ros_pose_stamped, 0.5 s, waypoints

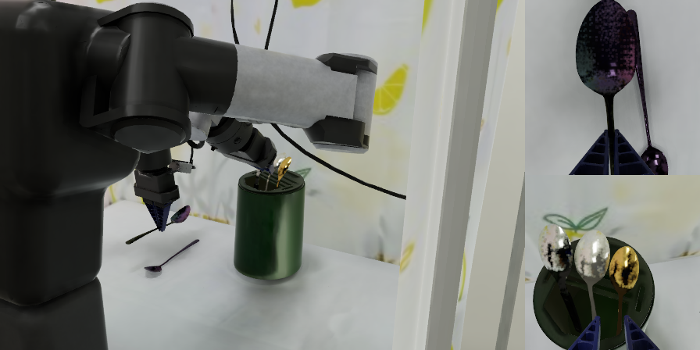R 438 -144 250, 80 -5 -60, -12 -99 -8, 21. L 422 123 67, 10 -6 -99, -16 -99 4, 6. Camera -531 -649 634, 83 44 -34, 47 -88 0
right_pose: {position: {x: 0.4380, y: -0.1442, z: 0.2503}, orientation: {x: -0.891, y: 0.070, z: -0.448, w: 0.009}}
right_gripper: {position: 0.0214}
left_pose: {position: {x: 0.4222, y: 0.1234, z: 0.0671}, orientation: {x: 0.995, y: -0.079, z: 0.054, w: 0.026}}
left_gripper: {position: 0.0062}

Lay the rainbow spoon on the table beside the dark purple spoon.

right_pose: {position: {x: 0.4385, y: -0.1471, z: 0.2396}, orientation: {x: -0.876, y: 0.062, z: -0.478, w: -0.021}}
right_gripper: {position: 0.0225}
left_pose: {position: {x: 0.4233, y: 0.1357, z: 0.0529}, orientation: {x: 0.998, y: -0.030, z: 0.053, w: 0.010}}
left_gripper: {position: 0.0000}
